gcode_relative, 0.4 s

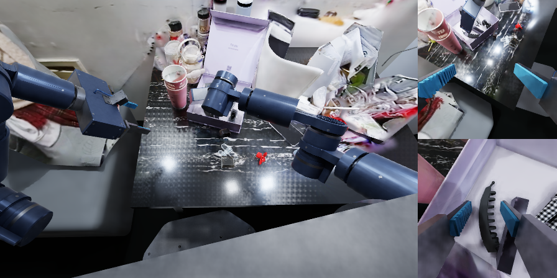R 684 -131 42, 49 8 -87, 1 -100 -8, 43. L 500 99 248, 17 -55 -82, -95 -30 0, 91. Base. Head -12 62. Camera 152 -16 705, 47 -12 -88, -21 -98 2

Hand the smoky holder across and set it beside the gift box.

T1 G91 G1 X-1.5 Y1.5 Z8.6 A-0.2 B0.0 C0.3 S42.0
